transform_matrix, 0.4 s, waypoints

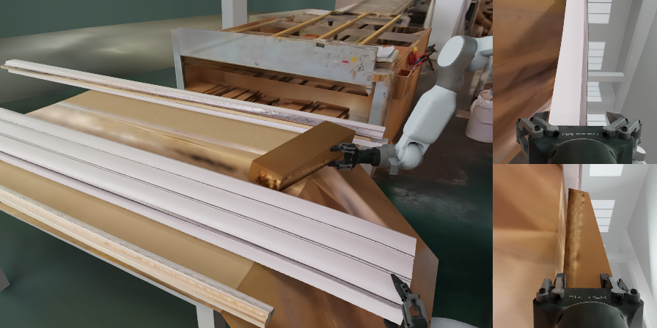R 580 -188 45, 86 51 0, 0 -1 100, 49. L 261 262 27, 63 -78 0, 0 0 100, 97. Camera 261 825 626, 46 -73 -51, -85 -53 0
right matrix: -0.513 0.002 0.858 0.580 0.858 -0.005 0.513 -0.188 0.006 1.000 0.001 0.045; gripper: 0.049
left matrix: 0.776 0.000 0.631 0.261 0.631 -0.001 -0.776 0.262 0.001 1.000 -0.001 0.027; gripper: 0.097

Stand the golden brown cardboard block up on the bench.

right matrix: -0.514 0.005 0.858 0.579 0.858 -0.006 0.514 -0.185 0.008 1.000 -0.001 0.027; gripper: 0.012
left matrix: 0.781 0.001 0.625 0.260 0.625 -0.003 -0.781 0.264 0.001 1.000 -0.003 0.027; gripper: 0.080
